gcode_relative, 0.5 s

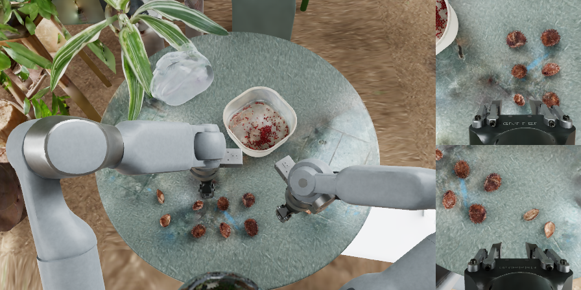R 288 -206 132, 0 0 -100, 44 -90 0, 39. L 385 9 136, 1 -1 -100, -100 6 -1, 47. Camera 31 -3 1242, 40 -2 -92, -8 -100 -1

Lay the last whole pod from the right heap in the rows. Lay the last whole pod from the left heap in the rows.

T1 G91 G1 X0.0 Y0.0 Z0.0 A0.0 B0.0 C0.0 S39.8
T2 G91 G1 X-1.2 Y-1.3 Z-1.6 A0.0 B0.2 C-0.1 S47.8
